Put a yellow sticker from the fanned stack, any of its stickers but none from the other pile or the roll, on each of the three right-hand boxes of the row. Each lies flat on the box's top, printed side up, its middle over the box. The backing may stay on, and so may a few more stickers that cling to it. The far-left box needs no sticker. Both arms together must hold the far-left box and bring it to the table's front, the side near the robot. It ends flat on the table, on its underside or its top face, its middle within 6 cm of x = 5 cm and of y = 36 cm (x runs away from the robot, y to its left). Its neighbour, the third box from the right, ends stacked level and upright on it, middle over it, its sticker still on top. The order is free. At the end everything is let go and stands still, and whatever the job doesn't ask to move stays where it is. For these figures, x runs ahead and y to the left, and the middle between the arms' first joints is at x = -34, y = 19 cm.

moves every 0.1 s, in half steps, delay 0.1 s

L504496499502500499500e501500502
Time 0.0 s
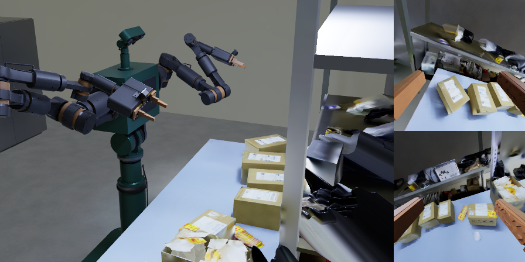C520 R464607593587535465454530416072e350572562 L554607784588534466478467408072e524634762

R500504506 L512484498507500497500e505502509
R500504506 L523470493517500494500e513504517
R500502504 L534456483524500491500e516506524
R500502504 L543448471529502491500e520506529
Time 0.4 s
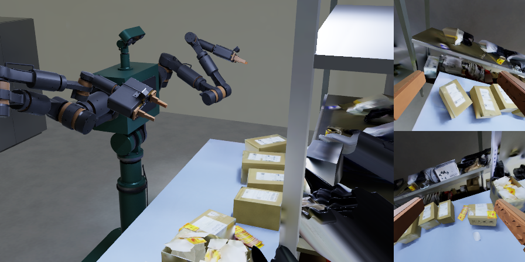C520 R464606593587535465454530416072e350572562 L557601782589532469476475406072e526635764

R500502504 L551448455534504489500e522506536
L559454435537506490500e524510542
L564472416540510498500e526506546
L572494402541514502500e528504551
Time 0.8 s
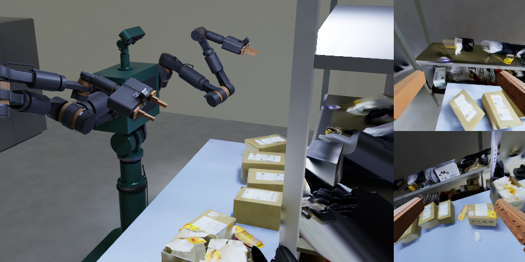C520 R464606593587535465454530416072e350572562 L569589769591532473471502404072e531636772

L580526395540516509500e528506556
L581566392536516516500e526506557
L581600403533514524500e525506559
L580636418530512534500e523504560
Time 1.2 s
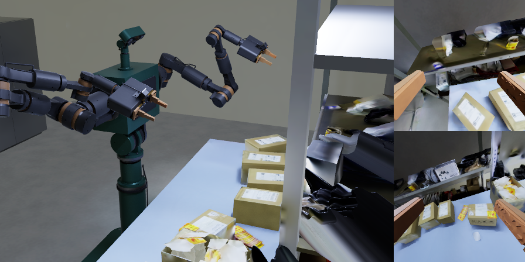C520 R464606593587535465454530416072e350572562 L585597745584547473458525413072e536637784

L574662442523506538500e519504561
L570680469517498545500e516504560
L559688499511492547500e514502559
L545684522507486547500e513502557
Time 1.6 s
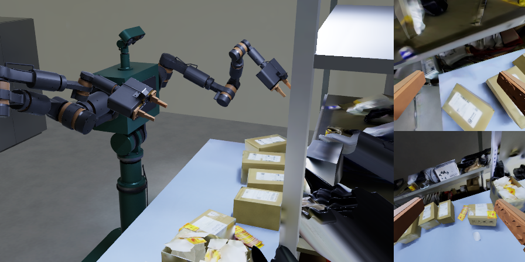C520 R464606593587535465454530416072e350572562 L601632732565573479447524419072e541637796

L535674540502480546500e509500552
L526656552500476540500e507500547
L520634559498474535500e505500541
L513614562497474531500e503500535
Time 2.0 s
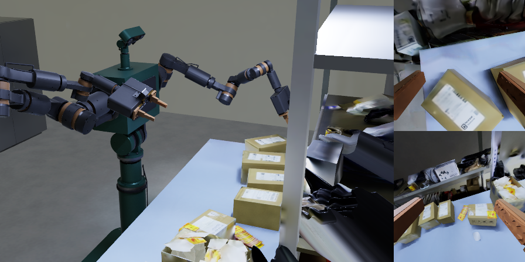C520 R464606593587535465454530416072e350572562 L608667740540591488455508411072e543637807

L510586554498476524500e502500529
L507560540498482518500e501498519
L503534525497490510500e501500515
L501514513e501502508
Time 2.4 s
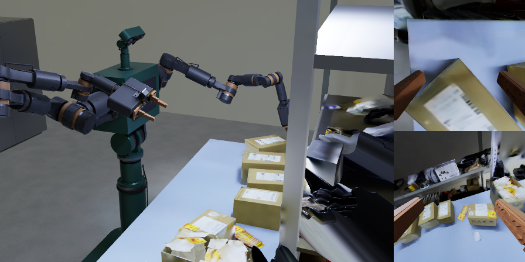C520 R464606593587535465454530416072e350572562 L610684749526596492468501405072e543637812

L500506504
hold
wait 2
R518524549497488503494 L503532501
R538546595494478507494 L505560502
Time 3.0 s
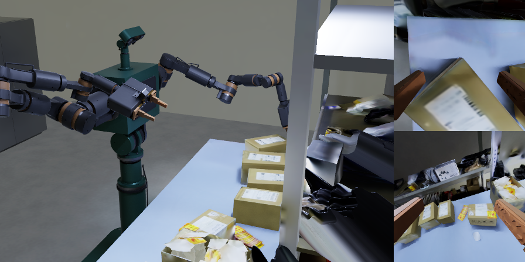C520 R465607595588535466456529415071e353570563 L610686750526596491469500405072e543638813

R543554608490474508490 L503570503
R546554609490474508492 L505572502501502502500e489542487
R544556610491474510490e632414583 L492548507e489540498
R544558612489472511492e632430593 L475526507
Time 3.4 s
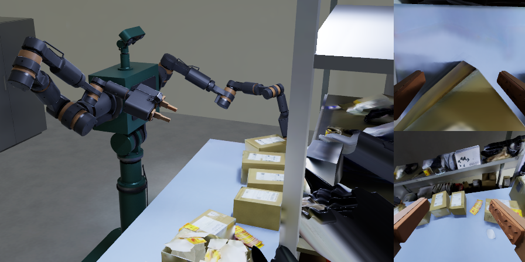C520 R475618618591538482472523407060e377552573 L612700751526596492468501405072e541645813

R544554610488472509490 L462512508
R544556610490472508492 L453504507
R544556610490472508489 L447504507
R544556610491472510492 L443504509
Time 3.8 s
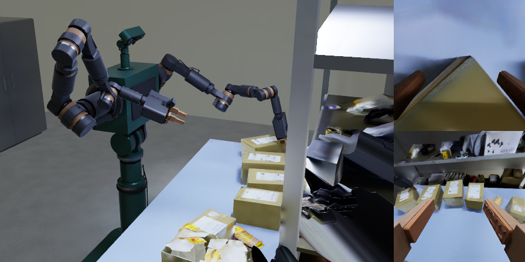C520 R485629642591542498490515402047e405543592 L604701752526596491469500405072e540651818

R544554610490472508490e594504584 L455502504
R543552612492472507492e586512581 L470504505
R542552610492472507489 L496460501500504500500
R546550609491472505492 L518418497502510499500
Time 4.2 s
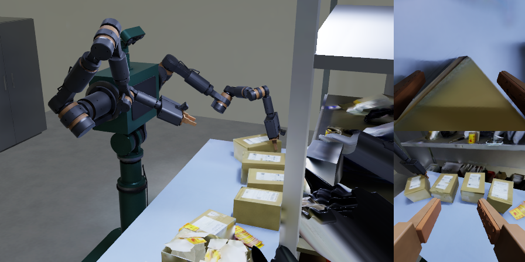C520 R495640666587548514511509401034e426545609 L595701754525597492468500405072e539653823

R544552610492472507490 L521434505501532491500
R541552608492472507492 L515462511499552485500
R545550607491472505490 L508482521499562487500
R546552609492474507492 L507488525501568485500
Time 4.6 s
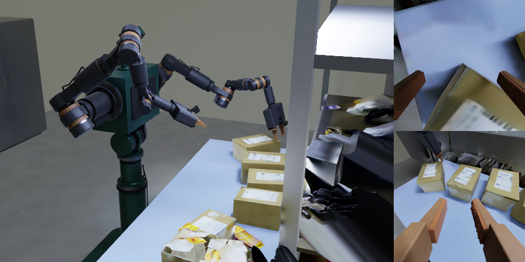C520 R503650687580553527529505404024e439550621 L598689754528595486447503415072e540647827

R547550608492474507490 L508492527500570483500
R544548612493474505492 L506496528501574485500
R542554604493476505494 L504498528502576482500
R545556601493478505500 L504500528502574482500
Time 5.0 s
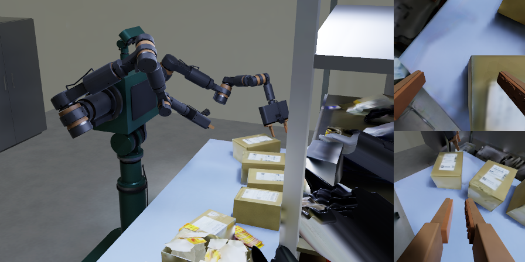C520 R514663713569560540549501413010e451561635 L599687759526591468407514465072e538645841

R545564586495484504500 L504504526502574482500
R545568575497486503500e547580544 L502504523500576483500
R544576560499492503494e545588534 L504508526501574485500
R546578547500498500494 L503510525500576483500
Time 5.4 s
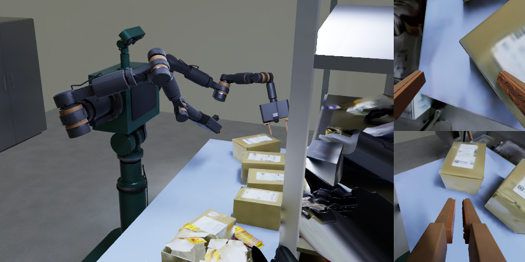C520 R524677731562563546559500419003e461576646 L599689764515589456407527524072e536644848

R543580541 L501514521500576483500
R541580536 L501516519500574483500
R540572532 L501516521500574483500
R535568531 L501514519500576483500
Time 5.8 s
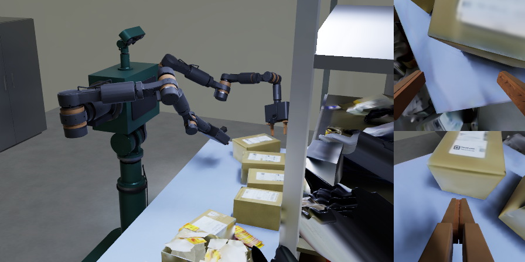C520 R534694739562564546560500420000e467595653 L600692770499588453441537572072e537642846

R530550527 L501506508499542492500
R527534522
R513516512
R503502503
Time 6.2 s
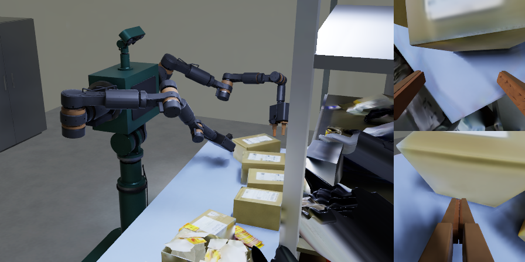C520 R540703744562564546560500420000e469607658 L600694772491589455463539584072e539641841

hold
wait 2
R510500503500498500500 L492522495
R521500505 L482544492499498498500
R524500506499498503500 L478548493
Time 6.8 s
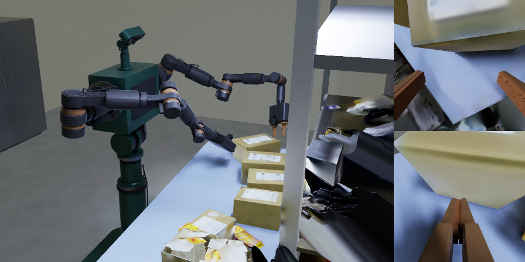C520 R542704745561564546560500420000e469608659 L600695771492588453463541584072e538642842

R524500506498496501500 L476550494500498500500
R521498505 L478532493
R519500504 L479516495
R515500505 L483506496
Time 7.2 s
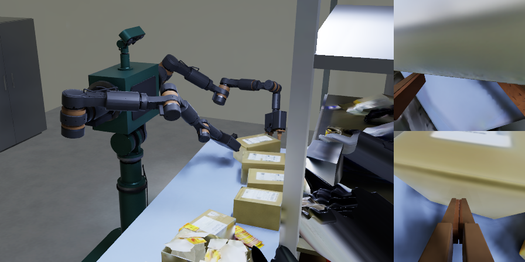C520 R546704746560565547562500422000e468611660 L595704769493588453462541583072e536648845

R511500507 L485502495
R506500504 L492502497
hold
L497500497
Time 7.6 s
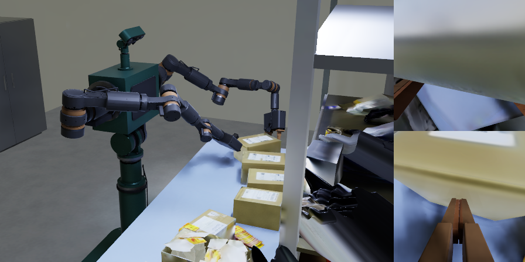C520 R547704747559565547562500422000e468612662 L595704770496589454461541582072e535649847

L497500497
L495500498
L497500497
L497500497
L495500498
R502482499 L495484498
R504466499 L494468496
R478466487500494500500 L469466491500494500500
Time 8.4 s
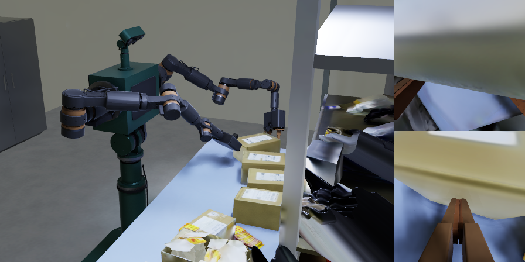C520 R547703747558566547563500422000e468610660 L594702770495589454462541583072e535648848

R453468473502490499500 L441470486500488500500
R441480458500488500500 L420486486499484503500
R433492453500486500500 L406498484499484503500
R431496449500482500500 L402504484501480504500
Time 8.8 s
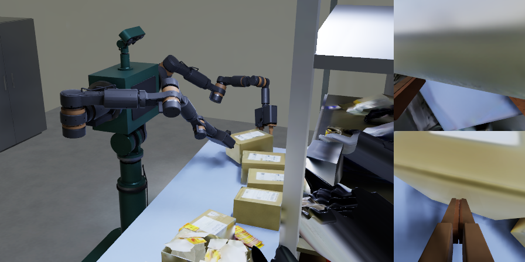C520 R535698741554566552569501428000e470603648 L581696767500589453456542580072e531648856

R435496446500480500500 L403504481501476504500
R449498438502476499500 L409502481499474503500
R460498434502472499500 L416502481499470503500
R474500433500472500500 L423504478500468504500
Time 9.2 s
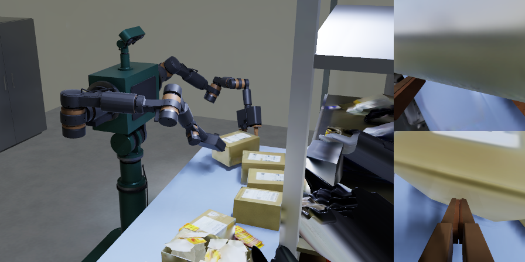C520 R521698730544565562582500442000e472605626 L562696763509589455442541570072e526652864

R483500438501472502500 L431504477499470503500
R493498441502474499500 L438502477499470503500
R498500443502472499500 L440502476499470503500
R499502447500472500500 L443502473498470501500
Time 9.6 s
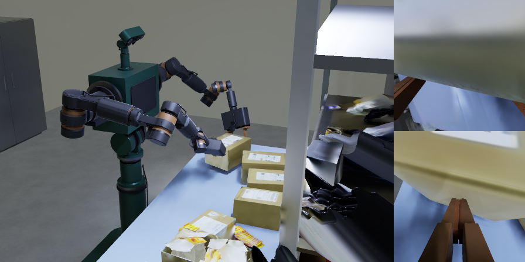C520 R517698718530566569592500460000e470612605 L550697760518589458428541556072e524657862

R502502448500474500500 L444502470496470501500e488584428
R502500450502472499500 L443502468497472503500e480596407
R501500451502472499500 L440502465497472503500
R501518463501478502500e497514493 L453516471498478501500
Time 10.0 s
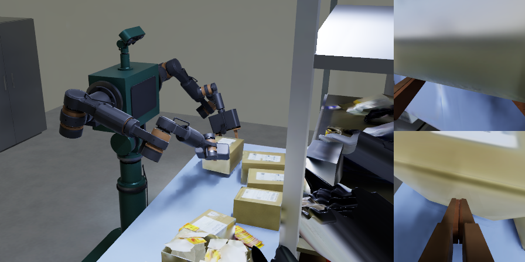C520 R517699705511566575599499485000e466623593 L536698754528589463416541534072e521675846

R502532476500486500500e503510507 L466530477498486501500e452574441
R499530487499492498500 L481532488499494503500e446568465
R499524496 L489528493
R500512500 L496514500
